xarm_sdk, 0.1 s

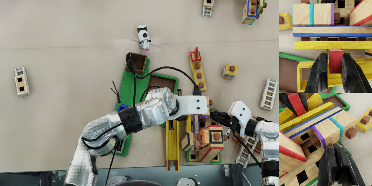R 286 -217 41, 44 78 -44, 82 -55 -14, 2. L 281 -130 71, -1 -48 -88, -100 2 0, 15. Camera 78 5 928, 31 -1 -95, -2 -100 0
right.set_servo_cartesian([286.0, -216.9, 41.1, -162.3, -62.4, 40.6])
right.set_gripper_position(18)
left.set_servo_cartesian([280.6, -130.4, 71.2, 179.7, -28.4, -90.9])
left.set_gripper_position(156)

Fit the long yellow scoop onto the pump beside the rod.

right.set_servo_cartesian([285.4, -211.5, 42.8, -160.9, -63.0, 40.0])
right.set_gripper_position(15)
left.set_servo_cartesian([276.8, -137.7, 74.9, 179.7, -29.7, -91.3])
left.set_gripper_position(0)
